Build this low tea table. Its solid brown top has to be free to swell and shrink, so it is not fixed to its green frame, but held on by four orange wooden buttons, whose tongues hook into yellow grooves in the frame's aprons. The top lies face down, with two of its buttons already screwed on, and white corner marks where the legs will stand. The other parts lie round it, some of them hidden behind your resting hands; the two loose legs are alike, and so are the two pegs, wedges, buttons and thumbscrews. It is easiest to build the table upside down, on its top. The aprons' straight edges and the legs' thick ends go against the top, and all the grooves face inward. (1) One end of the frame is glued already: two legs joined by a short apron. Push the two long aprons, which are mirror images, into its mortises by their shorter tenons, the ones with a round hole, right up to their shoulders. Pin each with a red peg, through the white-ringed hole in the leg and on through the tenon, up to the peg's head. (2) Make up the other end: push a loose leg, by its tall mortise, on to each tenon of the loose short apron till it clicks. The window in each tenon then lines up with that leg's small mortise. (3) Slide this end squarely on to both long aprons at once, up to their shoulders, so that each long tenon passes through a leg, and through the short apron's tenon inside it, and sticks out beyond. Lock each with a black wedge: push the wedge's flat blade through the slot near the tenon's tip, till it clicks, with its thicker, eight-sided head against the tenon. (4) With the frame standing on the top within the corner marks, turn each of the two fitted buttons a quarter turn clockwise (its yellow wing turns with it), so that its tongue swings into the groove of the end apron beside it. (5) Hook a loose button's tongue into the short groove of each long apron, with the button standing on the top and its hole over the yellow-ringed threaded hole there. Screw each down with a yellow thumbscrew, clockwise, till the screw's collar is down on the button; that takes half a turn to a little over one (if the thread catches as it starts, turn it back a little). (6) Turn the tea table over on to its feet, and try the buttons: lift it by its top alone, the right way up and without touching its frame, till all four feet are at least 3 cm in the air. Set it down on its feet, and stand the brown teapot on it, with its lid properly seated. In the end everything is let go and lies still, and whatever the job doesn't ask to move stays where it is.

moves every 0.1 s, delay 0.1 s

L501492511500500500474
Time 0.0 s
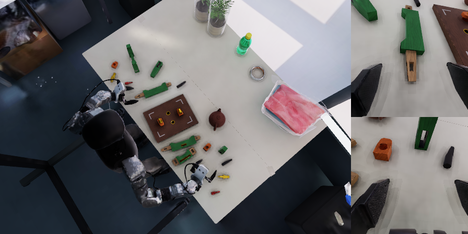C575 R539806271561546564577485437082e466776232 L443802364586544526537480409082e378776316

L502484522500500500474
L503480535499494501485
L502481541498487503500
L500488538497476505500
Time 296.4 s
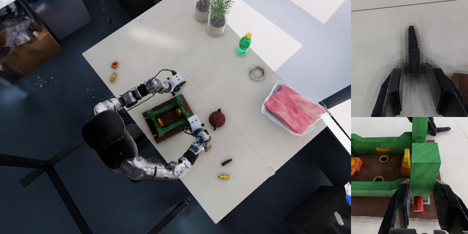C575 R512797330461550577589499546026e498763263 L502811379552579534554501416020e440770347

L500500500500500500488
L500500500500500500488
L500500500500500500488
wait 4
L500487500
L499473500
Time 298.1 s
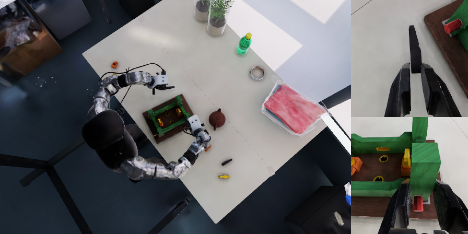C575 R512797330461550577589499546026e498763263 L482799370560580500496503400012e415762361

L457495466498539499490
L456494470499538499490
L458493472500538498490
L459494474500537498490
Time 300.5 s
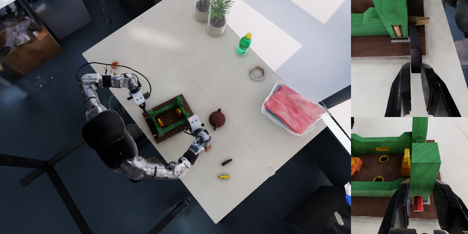C575 R512797330461550577589499546026e498763263 L454802344528579446411501455012e397755360

hold
L502500499
L503500499500499501490
L502501499
L500502498
L501501498
L501501498
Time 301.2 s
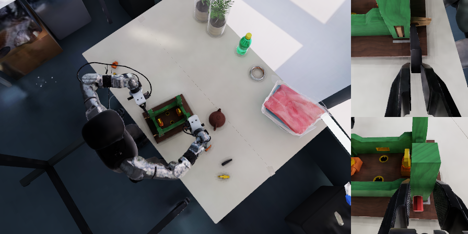C575 R512797330461550577589499546026e498763263 L455802344528580446411501454012e397755360

L500501498
hold
hold
hold
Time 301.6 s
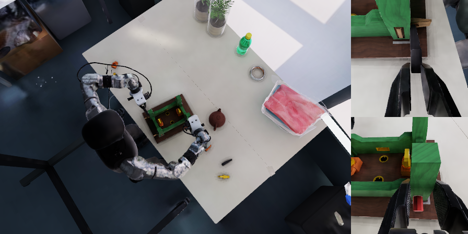C575 R512797330461550577589499546026e498763263 L455802344528579446411500454012e397755360

hold
L500502499
L500504498501499501490
L500503497
L500502498
L501502498
L501502498
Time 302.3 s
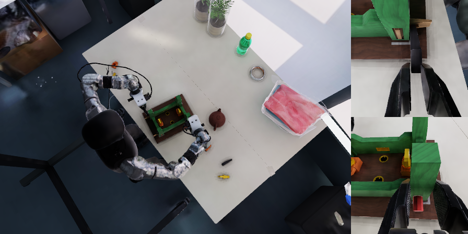C575 R512797330461550577589499546026e498763263 L455803343528580447412500453012e397755360

L501502498
L501502499
L501502499
L501502499
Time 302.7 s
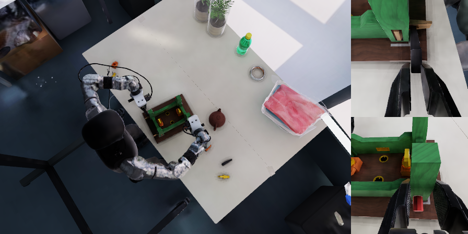C575 R512797330461550577589499546026e498763263 L455804342528580447412500453012e398756360

L502500498
L502499497
L502500495
L503500494
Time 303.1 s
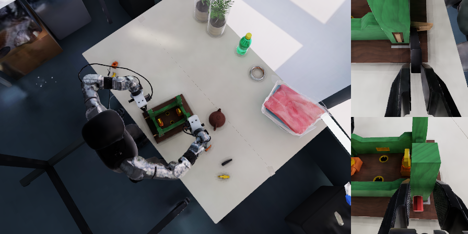C575 R512797330461550577589499546026e498763263 L456803341528580447412500453012e398756360

L502501495
hold
hold
hold
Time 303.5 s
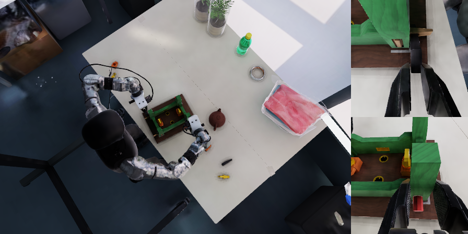C575 R512797330461550577589499546026e498763263 L456803340528580447412500453012e398757360

L503500496
L505501492500499499490
R500500501 L506501489
L505501490500498500490
R499500502 L504501492
